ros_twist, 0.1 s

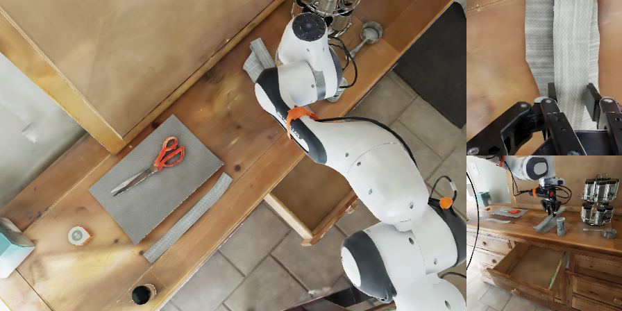R 769 -8 54, 9 2 -100, -21 98 1, 32. Camera 356 275 1160, 23 -8 -97, -31 -95 0

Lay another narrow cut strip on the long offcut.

twist: {linear: {x: 0.000, y: 0.000, z: 0.000}, angular: {x: 0.00, y: 0.00, z: 0.00}}
gripper: {position: 0.000}
